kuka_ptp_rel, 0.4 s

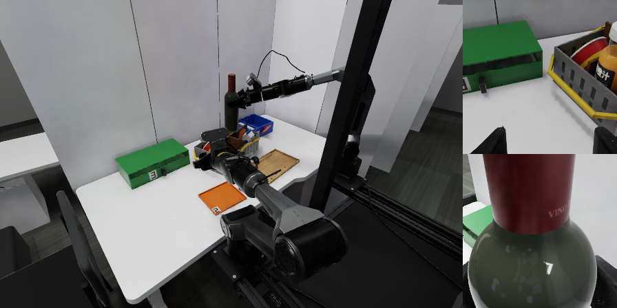R joints 33 92 -66 -68 -15 62, 399 -7 321, 67 70 -25, 72 -69 0, 61. L joints -16 28 -16 -9 16 9, 216 239 244, 87 -27 -41, -29 -96 1, 49. Camera -306 599 662, 64 -55 -54, -65 -76 0

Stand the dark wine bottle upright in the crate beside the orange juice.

R: PTP_REL {A1 -0.55, A2 4.62, A3 6.98, A4 23.94, A5 -8.66, A6 -25.61}
R: GRIP(19.8)
L: GRIP(50.3)
